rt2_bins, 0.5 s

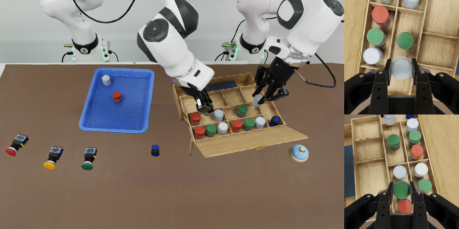R 516 118 172, -1 49 -87, 100 2 0, 33. L 483 292 171, 12 -32 -94, -94 -35 0, 33. Camera 1050 -25 873, -58 2 -81, 2 100 1

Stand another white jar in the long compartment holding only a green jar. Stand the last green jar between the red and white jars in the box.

0 128 128 128 128 128 128 197 128 127 128 128 128 128 196
